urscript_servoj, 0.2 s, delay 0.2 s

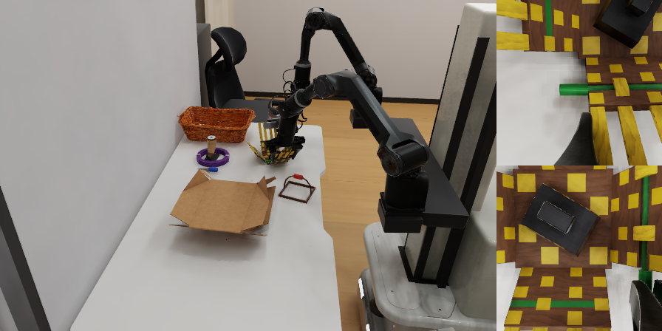R joints -4 125 -35 -36 -16 7, 294 -295 45, 27 12 -96, 38 -92 -1, 8. L joints -54 148 -106 -3 36 14, 291 -137 53, 9 -24 -97, -93 -37 0, 71. Camera 276 1183 758, 9 -87 -49, -99 -11 0
servoj([-0.0630, 2.1854, -0.6147, -0.6277, -0.2749, 0.1262]) # right
rq_move(235) # right
servoj([-0.9446, 2.5888, -1.8464, -0.0600, 0.6204, 0.2423]) # left
rq_move(74) # left

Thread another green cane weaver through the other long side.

servoj([-0.0720, 2.1801, -0.6205, -0.6205, -0.2761, 0.1187]) # right
rq_move(255) # right
servoj([-0.9384, 2.5902, -1.8508, -0.0593, 0.6259, 0.2504]) # left
rq_move(178) # left
